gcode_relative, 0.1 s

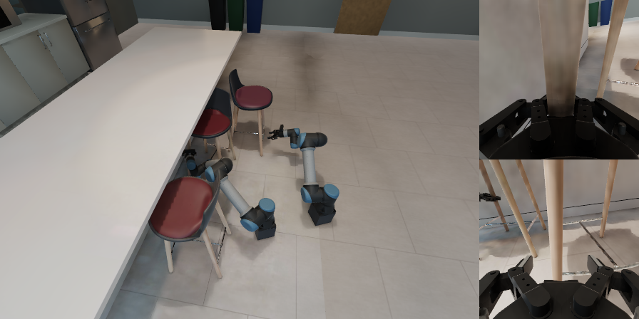R 836 -67 271, 45 82 -35, 85 -51 -9, 84. L 787 732 283, 95 3 -30, -2 -99 -14, 15. Camera -834 661 1746, 68 -17 -71, -25 -97 0

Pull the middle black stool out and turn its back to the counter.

T1 G91 G1 X0.0 Y0.0 Z0.0 A0.0 B0.0 C0.0 S84.7
T2 G91 G1 X-2.8 Y0.1 Z0.5 A-0.2 B0.0 C0.4 S15.1
